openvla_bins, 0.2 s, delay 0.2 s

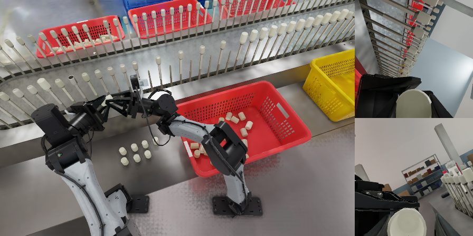R -226 -61 637, -93 -16 -34, -23 -48 84, 40. L -242 -54 629, 36 -65 67, -32 -76 -56, 28. Camera 874, -2 -54 -84

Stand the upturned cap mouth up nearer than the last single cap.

128 128 128 129 128 128 62 128 128 128 128 128 128 60
